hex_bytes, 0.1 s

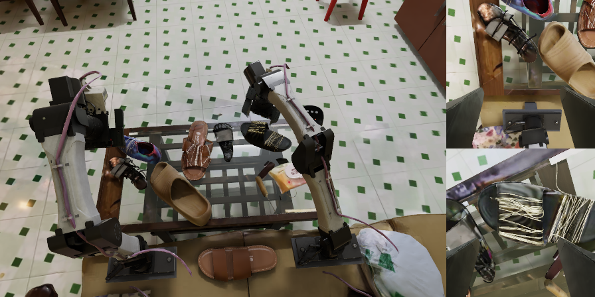R 137 834 619, 10 93 36, 94 3 -35, 87. L -333 652 392, -3 88 48, 100 -1 8, 86. Camera 964, 0 87 50, 100 1 0

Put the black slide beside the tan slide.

7998208C07BC7AF7E20137F18038117FD7E97F7000
